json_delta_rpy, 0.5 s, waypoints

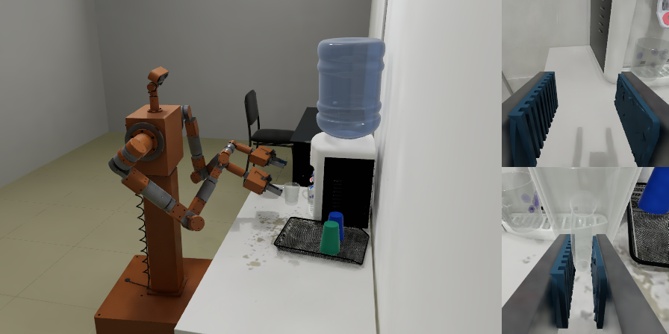R 566 -44 120, 90 -5 -43, -6 -100 -1, 10. L 572 243 151, 93 -24 -27, -25 -97 0, 37. Base. Camera 641 -1914 922, -10 93 -34, 99 11 0

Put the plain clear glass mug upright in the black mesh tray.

{"right": {"position": {"x": 50.8, "y": -135.2, "z": -8.6}, "rotation": {"roll": 0.1, "pitch": 0.6, "yaw": 6.6}, "grip": 0.00}, "left": {"position": {"x": 0.0, "y": 0.1, "z": 0.1}, "rotation": {"roll": 0.1, "pitch": 0.1, "yaw": 0.0}, "grip": 0.40}}
